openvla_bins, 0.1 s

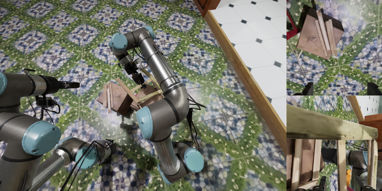R 0 -57 675, 54 80 28, 35 9 -93, 50. L -390 -58 545, 0 -12 99, -100 -2 0, 87. Camera 799, -1 -36 -93

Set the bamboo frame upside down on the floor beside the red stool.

128 128 128 128 128 128 134 128 128 128 128 128 128 254
